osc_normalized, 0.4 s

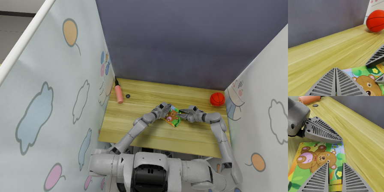R 484 -235 22, 40 58 -71, 83 -56 1, 33. L 544 -159 20, 64 -57 -51, -66 -75 0, 0. Camera -85 33 1292, 48 2 -88, 8 -100 2

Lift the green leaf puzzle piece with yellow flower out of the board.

[0.000, -0.009, 0.044, 0.000, 0.000, 0.000, 0.47, -0.002, -0.001, 0.000, 0.000, 0.006, 0.006, 1.00]
